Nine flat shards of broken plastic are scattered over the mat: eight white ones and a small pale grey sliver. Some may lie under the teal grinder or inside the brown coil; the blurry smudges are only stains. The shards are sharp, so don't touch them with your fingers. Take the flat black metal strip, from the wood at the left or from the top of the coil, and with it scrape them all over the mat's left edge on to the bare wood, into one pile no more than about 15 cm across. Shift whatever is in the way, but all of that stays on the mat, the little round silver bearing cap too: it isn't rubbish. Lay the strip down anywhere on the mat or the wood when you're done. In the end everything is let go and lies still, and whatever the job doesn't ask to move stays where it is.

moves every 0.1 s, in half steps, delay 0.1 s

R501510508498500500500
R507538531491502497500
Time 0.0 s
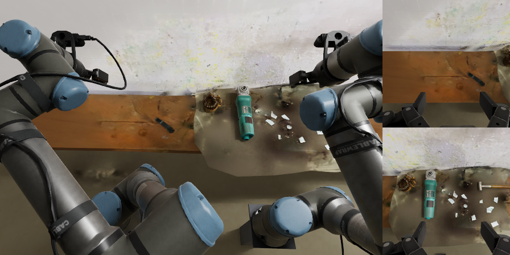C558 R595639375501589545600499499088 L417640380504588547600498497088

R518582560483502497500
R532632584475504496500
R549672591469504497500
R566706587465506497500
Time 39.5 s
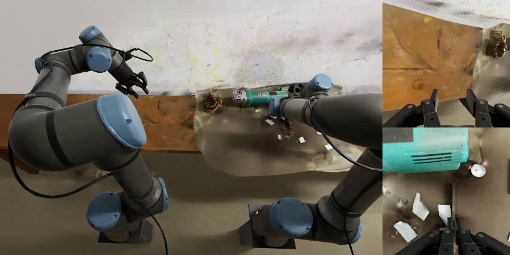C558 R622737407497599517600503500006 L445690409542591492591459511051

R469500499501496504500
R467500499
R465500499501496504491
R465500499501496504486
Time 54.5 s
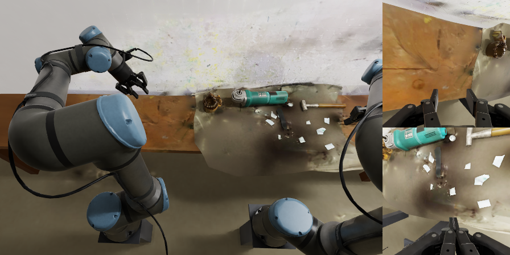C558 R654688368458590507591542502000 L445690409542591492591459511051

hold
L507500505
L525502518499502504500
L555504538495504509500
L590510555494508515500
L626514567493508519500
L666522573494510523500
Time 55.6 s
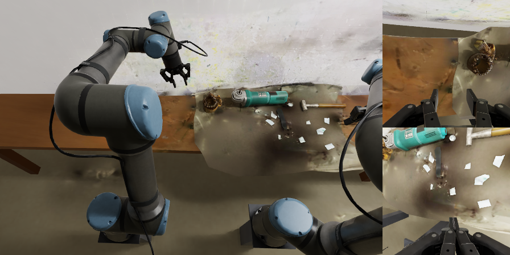C558 R654688368458590507591542502000 L494696428520597486598480504051

L702540496507506517500
L710544473508506515500
L736552444512504514500
L716546447512504510500
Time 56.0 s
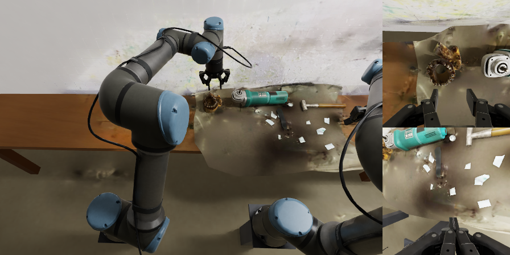C558 R654688368458590507591542502000 L544705425506599492600494498051

L704548423511504508500
L711552401513504508500
L692546407511504506500
L664546401513502504500
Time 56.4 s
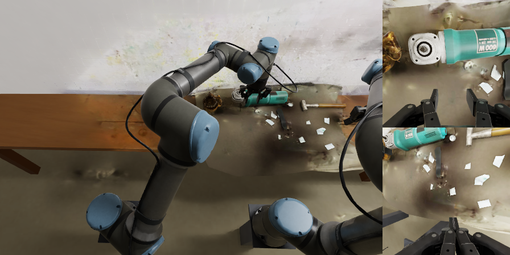C558 R654688368458590507591542502000 L582714409501600500600499496051

L655544390512502502500
L692554356514502502500
L637544383510502500500
L583530424506502501500
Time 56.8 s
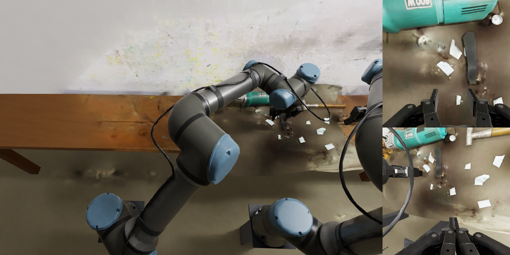C558 R654688368458590507591542502000 L606720391501600507600500495051

L535516466
L509508491
L500504498
hold
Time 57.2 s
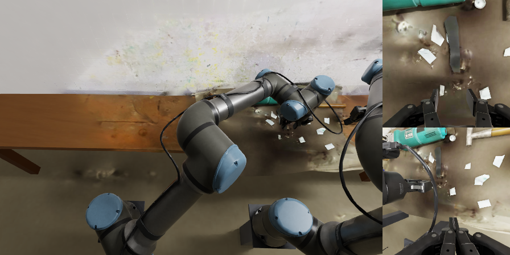C558 R654688368458590507591542502000 L613723385500600509600500494051

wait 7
L506520515496500501500
L517560546490500500500
L524598573484500501500
L515594568486498500500
L506552538492500499500
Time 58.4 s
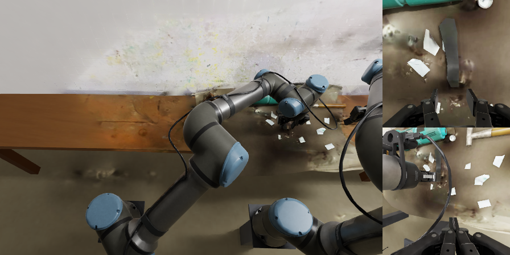C558 R654688368458590507591542502000 L617737394499600501600501494051

L500514512
L502496502
L502494502
L500494502
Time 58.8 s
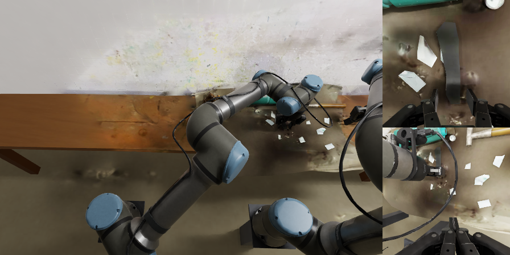C558 R654688368458590507591542502000 L617739395500600500600500494051

L500494502
L500496502
L502496502
hold
R500500500500500500530 L500500500500500500460
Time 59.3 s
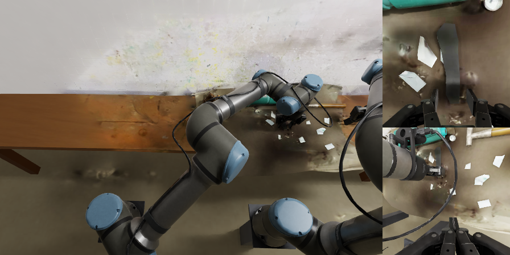C558 R654688368458590507591542502000 L617738396500600500600500494051

R500500500500500500530 L498504500500500502460
R500500500500500500529 L498504500500500502460
R500500500500500500516 L500500500500500500469
L500504498498500500478
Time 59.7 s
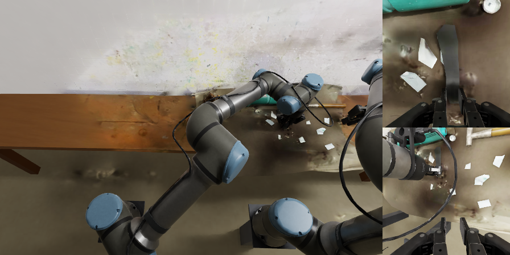C558 R654688368458590507591542502028 L617738396500600500600500494023

L502504498500500500478
L500500500500500500478
hold
hold
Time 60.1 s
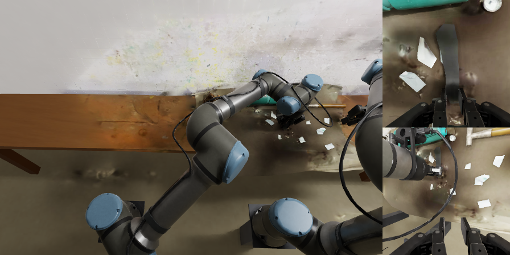C558 R654688368458590507591542502030 L617738396500600500600500494023

hold
L500480500
L500440500
L500422500
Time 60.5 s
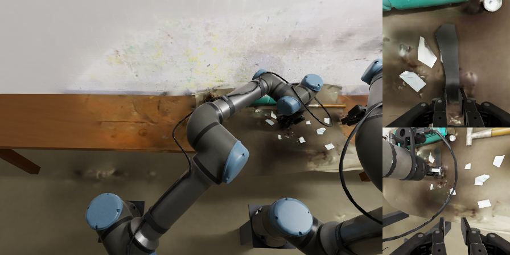C558 R654688368458590507591542502030 L616736395500600500600500494023

L502438502
L500476500
L500492502
L500494502
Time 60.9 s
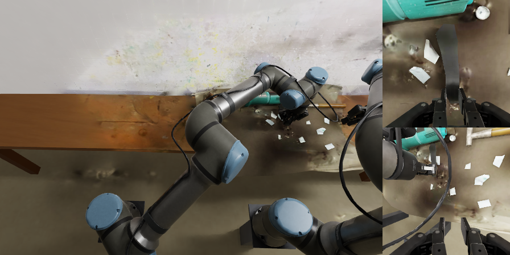C558 R654688368458590507591542502030 L616729395500600500600500494023

L502492502
L502494502
L500496500
hold
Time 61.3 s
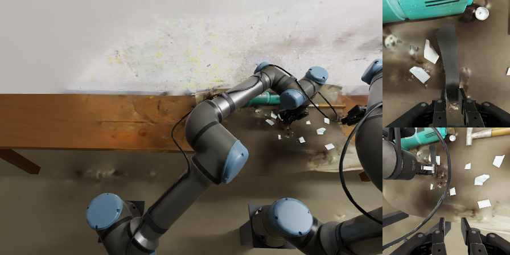C558 R654688368458590507591542502030 L617729395500600500600500494023

hold
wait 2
L502498502500498500490
L505496503500494500490
L507496507498488498490
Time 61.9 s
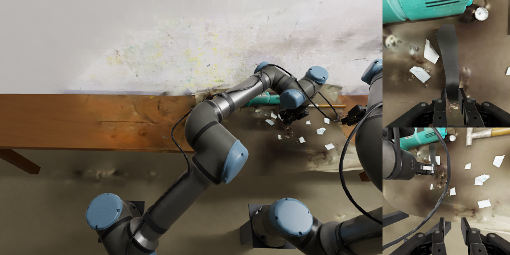C558 R654688368458590507591542502030 L617728396500600500600500495023

L509502509496484499490
L512500512495478497490
L516498514495472497490
L517498518495466495490
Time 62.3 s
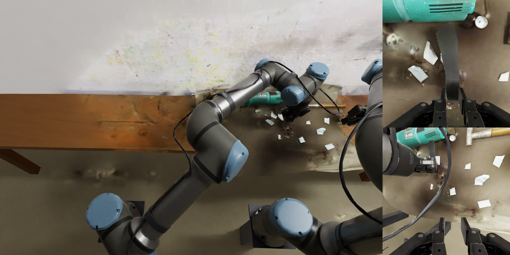C558 R654688368458590507591542502030 L619726398503600499600498506023

L521494519493462495490
L520492521493458493490
L522490521491456493490
L518492521489452494490
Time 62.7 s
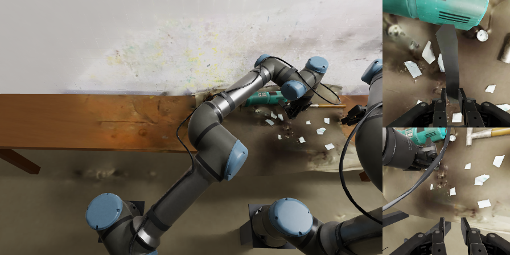C558 R654688368458590507591542502030 L623723402508600496594494533023

L520490521487448492490
L515488520485444492490
L515486518485442492490
L511484517483442495490
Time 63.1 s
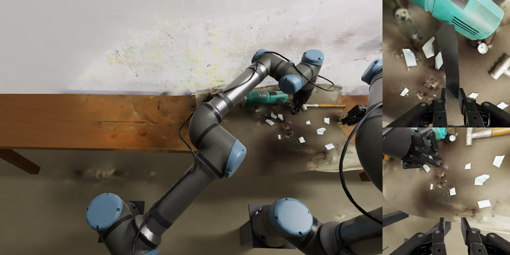C558 R654688368458590507591542502030 L626720405515599492580493559023

L508486513481440495490
L504484512479438493490
L501484508477438494490
L496476503477438494490
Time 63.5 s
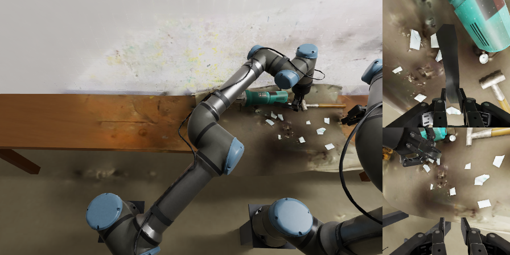C558 R654688368458590507591542502030 L627717408524596487548500588023

L496470501475438494490
L489476496473438496490
L485474494471438497490
L482476489471440497490
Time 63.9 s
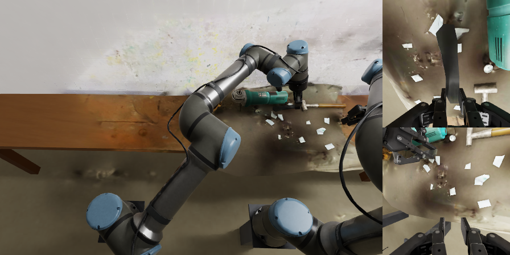C558 R654688368458590507591542502030 L626711407533593482512515598023

L477478483469440497490
L476478479469444497490
L474478478469446497490
L472480474469448497490
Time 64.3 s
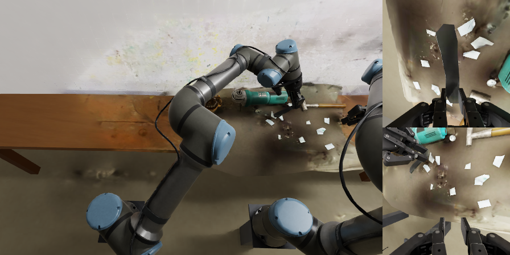C558 R654688368458590507591542502030 L622707404542588478477533592023

L469480472467450497490
L467482469467452499490
L469484469469456499490
L466486467469458499490
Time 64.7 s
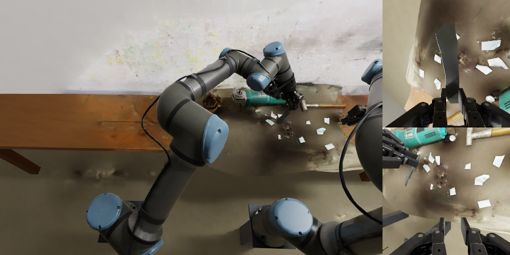C558 R654688368458590507591542502030 L617704400549584476455548575023

L469488469471462498490
L469488469472466500490
L473490468476470500490
L475492470478474500490
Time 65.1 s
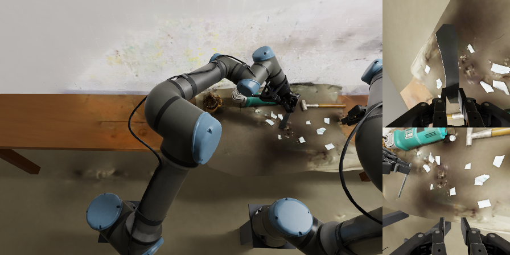C558 R654688368458590507591542502030 L612702394555579473440560553023

L477494473480476499490
L480494477482480501490
L483496480486484500490
L488498486490490500490
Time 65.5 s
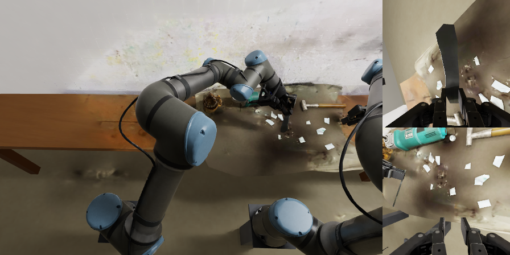C558 R654688368458590507591542502030 L608701390559575472434566536023

L492500491494494499490
L495500497
hold
hold
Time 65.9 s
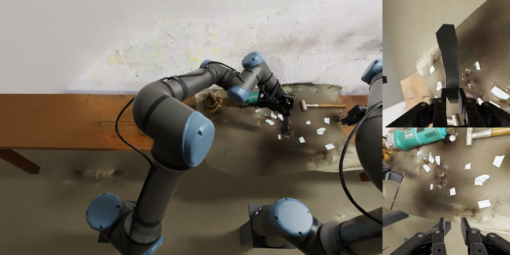C558 R654688368458590507591542502030 L606701388561574472433567531023

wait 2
R490504504500504500500
R464512516505514505500
R426522530510528513500
R391528538514538522500
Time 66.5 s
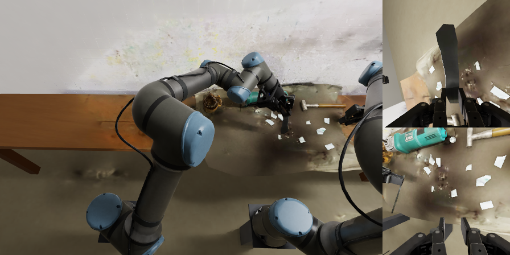C558 R649689370456589513589545496030 L606701388561574472433567531023

R364528536513544530500
R352522524512544537500
R349514508510540539500
R363506493508532539500
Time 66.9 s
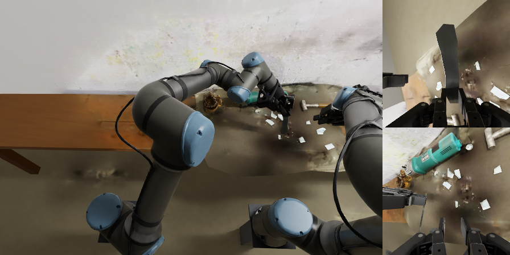C558 R624694375445577533575563478030 L606701388561574472433567531023

R388500485505524534500
R427498485502514524500
R466498491500506510500
R491500497
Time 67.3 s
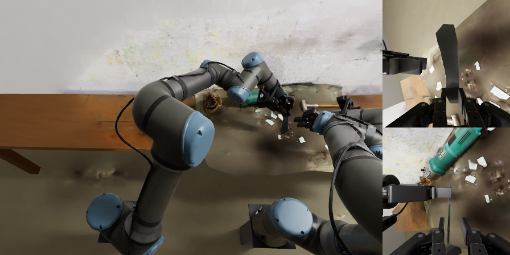C558 R609694373438567541561574472030 L606701388561574472433567531023

hold
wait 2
R491510506
R471532521
R452550532
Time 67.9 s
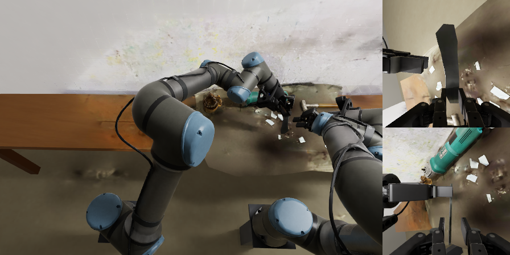C558 R607694374438567541561574472030 L606701388561574472433567531023

R454546528
R474524514
R492508503
hold
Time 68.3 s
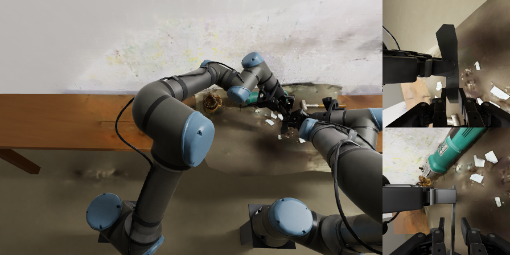C558 R601701378438567541561574472030 L606701388561574472433567531023

hold
hold
R500502500500500500470
R500502500500500500470
R500502500500500500471
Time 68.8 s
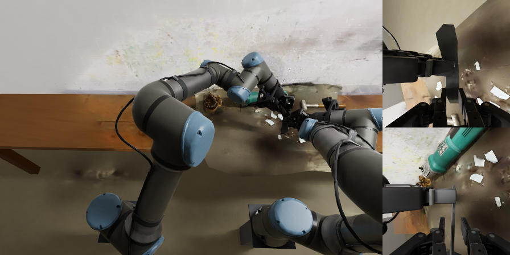C558 R601701378438567541561574472021 L606701388561574472433567531023

R500500500500500500487
R500500500500500500495
hold
L500500500500500500528
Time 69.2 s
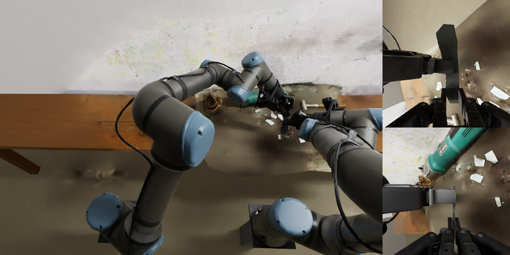C558 R601701378438567541561574472005 L606701388561574472433567531023

L500500500500500500528
L494492503500500500528
L487482506500500500518
L479474509
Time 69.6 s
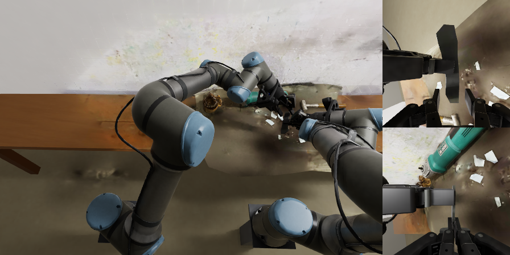C558 R601701378438567541561574472005 L606700388561574472433567531048

L479474509
L479476509
L481478509
L487486508
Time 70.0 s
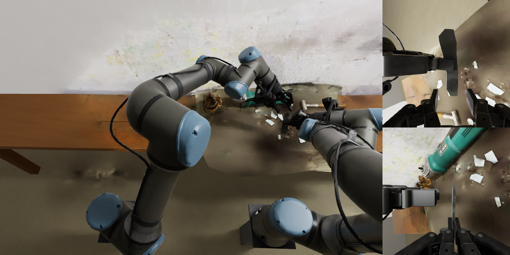C558 R601701378438567541561574472005 L602695390561574472433567531051

L494494503
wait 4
L488500512502500502500
L450500544507498503500
L395498590511496504500
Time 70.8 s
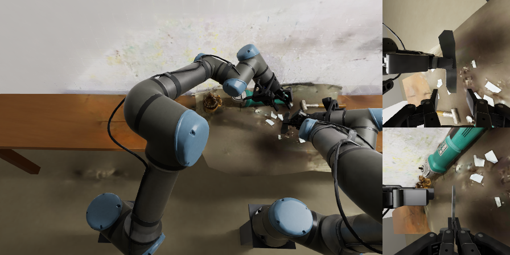C558 R601701378438567541561574472005 L599694393560575473432566532051

L334494626515494508500
L280492646518494511500
L232492648518492513500
L317496594511496508500
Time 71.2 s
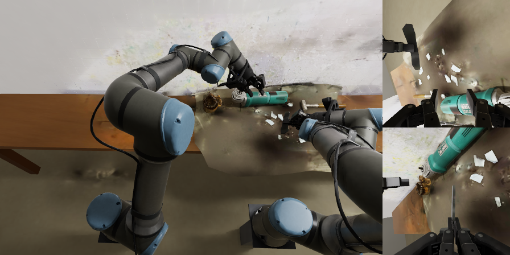C558 R601701378438567541561574472005 L569693413557580481428560535051

L296496579510496511500
L261496566510498513500
L283496559510496511500
L283494535508498511500
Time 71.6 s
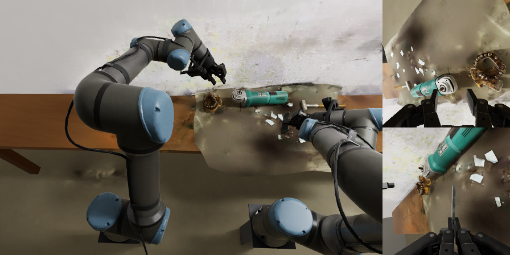C558 R601701378438567541561574472005 L528692429552585489423552537051

L265496515506500513500
L287494514506500511500
L310496490505502507500
L311496473503502508500
